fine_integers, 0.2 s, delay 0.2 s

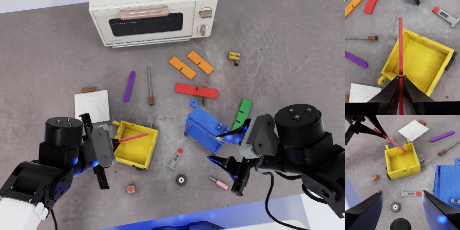R 260 -98 229, 34 70 -63, 81 -56 -19, 48. L 326 132 141, 40 -45 -80, -91 -11 -39, 4. Camera 153 10 764, 34 -4 -94, -14 -99 0
26026,-9762,22949,-21988,-10234,-9019,4771,32632,13191,14066,20979,-20666,9783,431

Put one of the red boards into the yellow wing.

22090,-18821,21301,-24157,-6566,-13559,4764,33795,11318,9786,22785,-16094,6462,0
